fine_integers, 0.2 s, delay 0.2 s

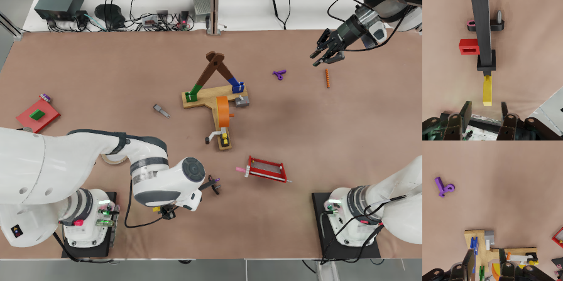R 528 -380 279, -9 49 -87, -98 -18 0, 32. L -9 225 113, -20 45 -87, -91 -42 -1, 40. Camera -53 19 934, 35 1 -94, 0 -100 -1
52773,-38027,27933,-21115,17697,5657,3227,-866,22531,11301,-23513,15048,6102,3960

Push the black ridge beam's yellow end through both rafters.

52800,-38042,27919,-21123,17709,5656,3254,-1617,24412,8561,-23523,15143,5914,4011
